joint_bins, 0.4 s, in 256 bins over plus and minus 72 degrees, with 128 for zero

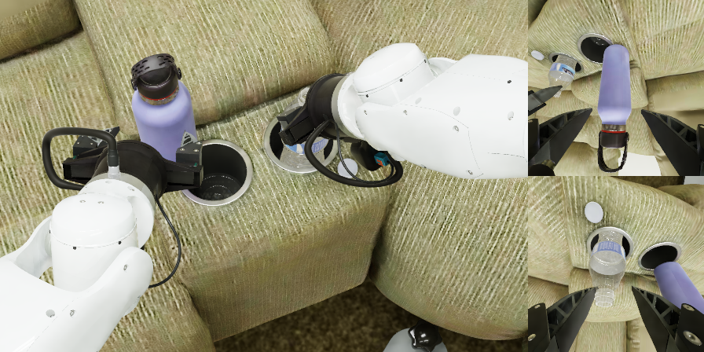R joints -26 -65 -26 -52 -82 -12 3, 564 -140 113, 50 26 -83, -41 91 4, 57. L joints 65 -61 -33 -83 124 -19 -31, 526 58 182, 76 -21 -61, 26 96 0, 80. Camera 84 13 1014, 40 -8 -91, -21 -98 0

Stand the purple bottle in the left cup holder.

138 146 128 95 129 124 142 227 118 114 131 158 132 135 140 255
